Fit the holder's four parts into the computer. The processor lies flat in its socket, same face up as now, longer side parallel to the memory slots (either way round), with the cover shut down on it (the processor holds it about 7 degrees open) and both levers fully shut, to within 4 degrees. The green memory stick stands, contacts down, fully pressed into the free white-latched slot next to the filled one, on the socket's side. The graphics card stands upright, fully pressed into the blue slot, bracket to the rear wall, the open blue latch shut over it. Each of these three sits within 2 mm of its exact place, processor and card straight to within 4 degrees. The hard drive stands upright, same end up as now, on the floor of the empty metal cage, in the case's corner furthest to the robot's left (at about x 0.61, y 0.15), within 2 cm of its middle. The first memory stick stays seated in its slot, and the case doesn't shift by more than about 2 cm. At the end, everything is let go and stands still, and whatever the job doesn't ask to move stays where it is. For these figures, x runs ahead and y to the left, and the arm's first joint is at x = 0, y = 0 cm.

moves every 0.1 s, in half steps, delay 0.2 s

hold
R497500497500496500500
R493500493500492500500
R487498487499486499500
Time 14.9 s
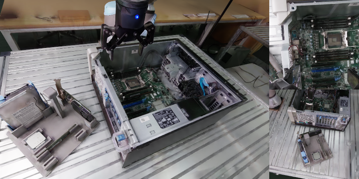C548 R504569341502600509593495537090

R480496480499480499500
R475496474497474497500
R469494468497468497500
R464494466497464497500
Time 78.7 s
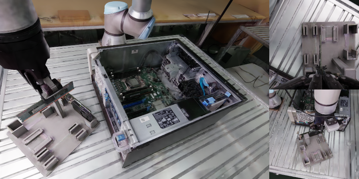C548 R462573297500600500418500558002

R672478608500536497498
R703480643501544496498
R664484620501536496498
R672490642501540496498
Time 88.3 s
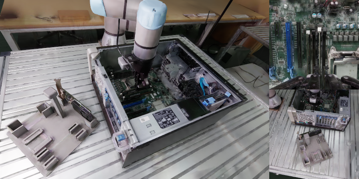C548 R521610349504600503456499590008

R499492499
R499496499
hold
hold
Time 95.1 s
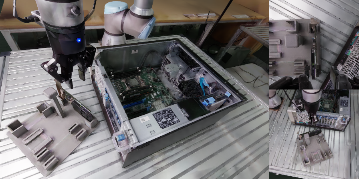C548 R470585318497600501558501582039

R499638493
R501586499
R501546501
R501524501
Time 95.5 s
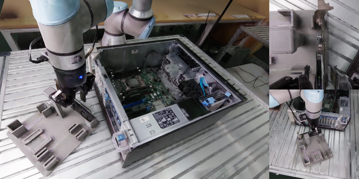C548 R469606316497600501558501582039

R501512501
R500506500
hold
hold
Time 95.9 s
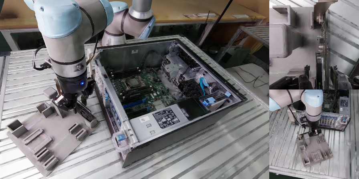C548 R469609316497600501558501582039

R500496500
R500496500
R500496500
R500496497
R500494497
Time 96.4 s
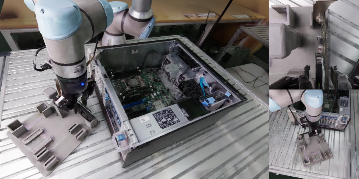C548 R469609316497600501558501582039

R500496497
hold
hold
hold
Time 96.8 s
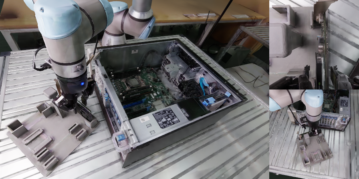C548 R469608316497600501558501582039

hold
R500500500501498501462
R500500500501498501462
R500500500501498501462
hold
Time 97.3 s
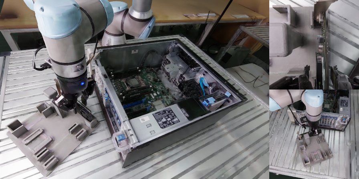C548 R469608316497600501558501582039

R499502501500500500473
R499502501500500500485
R499502501500500500485
R499490501500500500485
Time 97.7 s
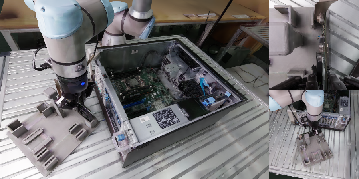C548 R469608315496600501557501582016

R500458503
R501408504
R504352510
R508306520
R515278536
R521270550
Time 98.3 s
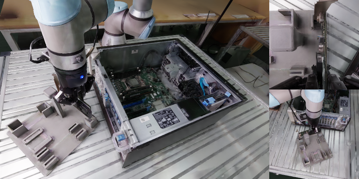C548 R469597316496600502557501582016

R523288558
R520332553
R515384538
R510430524
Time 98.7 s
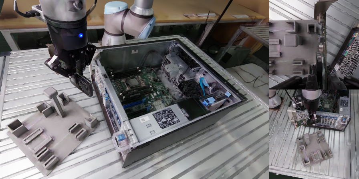C548 R471571322496600502557501582016

R505462514
R503480506
R500488503
R500492500
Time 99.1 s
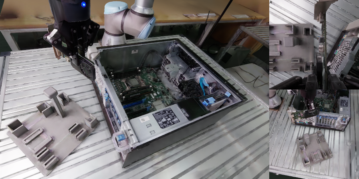C548 R473563325496600502557501582016

hold
hold
hold
hold
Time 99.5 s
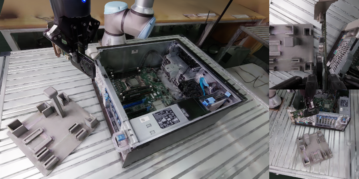C548 R473562325496600501557501582016

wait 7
R513502502500494500490
R548502501501476499490
R598500503501448499490
R653500508501418496490
R698498520503392494490
R730498536503374494490
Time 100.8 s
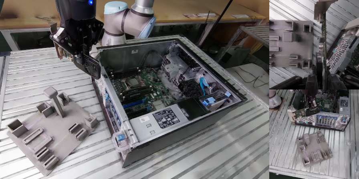C548 R482563325497600501541500591016

R743498551503366494490
R734498563503368494490
R704498566503382494490
R658498559501408496490
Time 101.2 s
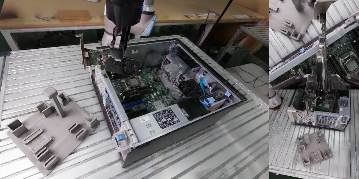C548 R507563329498600501496499600016

R603498542501438499490
R560498528501464499490
R531498515500482500490
R515498507500490500490
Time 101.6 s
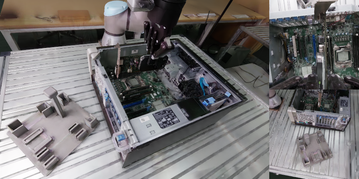C548 R524563335499600502461498592016

R507496504
R503498503
R501498501
hold
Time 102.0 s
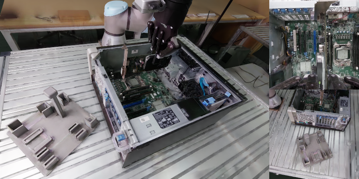C548 R526563336499600502457498590016

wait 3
R499516496
R499562484
R500620475
R500678472499502499490
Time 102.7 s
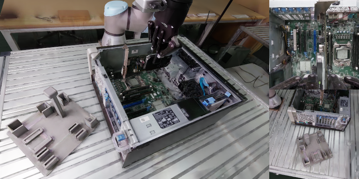C548 R526563336499600501457498590016

R500714477
R499716490
R499680499
R499624504
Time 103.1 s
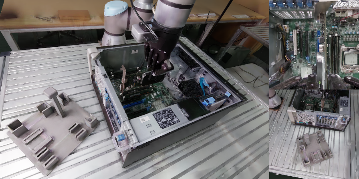C548 R526584332500600501457499590016

R499576504
R500540503
R499520501
R500510500
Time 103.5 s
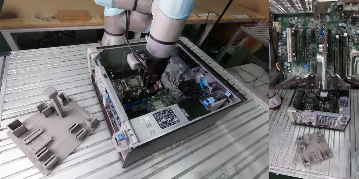C548 R526599333500600501457499590016

R500506500
hold
hold
hold
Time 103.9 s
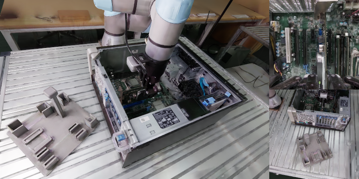C548 R526600333500600501457499590016

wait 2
R494502497
R489506494
R485510493
R486510494
R485512496
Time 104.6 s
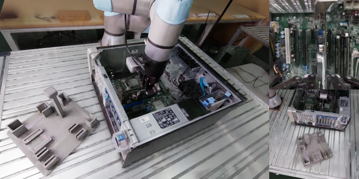C548 R525601332500600501458499591016

R485510496
R485510496
R485510496
R487508496
